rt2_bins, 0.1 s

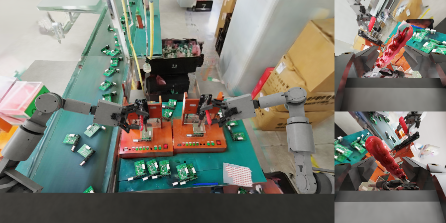R 523 -168 277, 7 87 -49, 62 35 70, 55. L 494 112 277, 8 -87 -49, -63 34 -70, 55. Base. Camera 106 0 885, 59 1 -81, 0 -100 -1

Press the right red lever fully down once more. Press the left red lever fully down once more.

0 130 128 126 127 116 135 68 130 127 126 128 117 121 69 128 128 128
